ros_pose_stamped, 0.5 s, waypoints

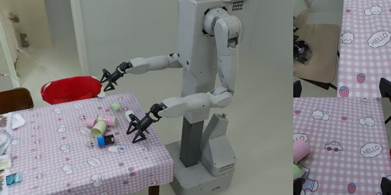R 607 -288 235, 81 -9 -58, 0 -99 15, 89. L 606 295 234, 80 8 -60, -1 -99 -14, 89. Base. Head 0 42. Camera 984 1430 1320, -32 -76 -56, -92 38 0
right_pose: {position: {x: 0.6069, y: -0.2884, z: 0.2346}, orientation: {x: 0.890, y: 0.033, z: 0.451, w: 0.066}}
right_gripper: {position: 0.0894}
left_pose: {position: {x: 0.6060, y: 0.2950, z: 0.2341}, orientation: {x: -0.893, y: 0.034, z: -0.444, w: 0.060}}
left_gripper: {position: 0.0893}
base: {forward: 0.0000, left: 0.0000, turn_left: 0.000}
head: {pan: 0.000, tilt: 0.735}

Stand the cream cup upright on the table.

base: {forward: 0.0255, left: -0.0010, turn_left: 0.000}
